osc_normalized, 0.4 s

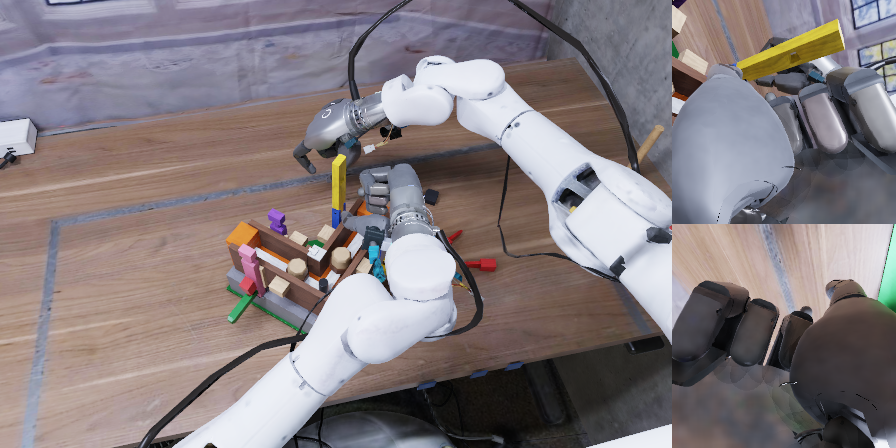R 673 -24 116, 0 7 -100, -76 -65 -4, 25, tips -31 -140 247, -30 -176 249, -8 -135 151, 11 -139 143, 32 -146 135. L 527 -49 211, 63 60 -49, 71 -70 8, 38, tips -23 144 242, -22 189 241, 0 141 147, 18 144 139, 35 150 128. Camera 48 86 883, 55 -12 -83, -21 -98 0

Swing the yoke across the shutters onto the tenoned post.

[0.000, 0.000, 0.000, 0.000, 0.000, 0.000, 0.49, 0.000, 0.000, 0.000, 0.000, 0.000, 0.000, 0.000, 0.000, 0.000, 0.000, 0.000, 0.000, 0.000, 0.000, 0.000, -0.083, 0.074, 0.098, -0.071, -0.060, -0.043, 0.15, 0.000, 0.000, 0.000, 0.000, 0.000, 0.000, 0.000, 0.000, 0.000, 0.000, 0.000, 0.000, 0.000, 0.000, 0.000]
